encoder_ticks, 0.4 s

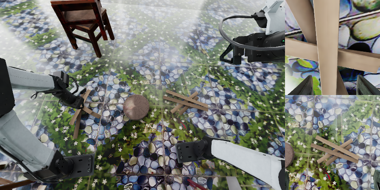R joints -14 76 99 -84 -5 -11, 272 -342 475, 49 -3 -87, -3 -100 2, 98. L joints 7 122 58 -27 0 28, 309 330 65, -4 0 -100, -36 -93 2, 50. Camera 55 0 724, 40 -9 -91, -11 -99 5
1890,2916,3171,1097,1991,1919,98,2132,3440,2705,1737,2049,2371,50

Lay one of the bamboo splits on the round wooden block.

1890,2916,3171,1097,1991,1919,98,2135,3481,2704,1798,2050,2375,50
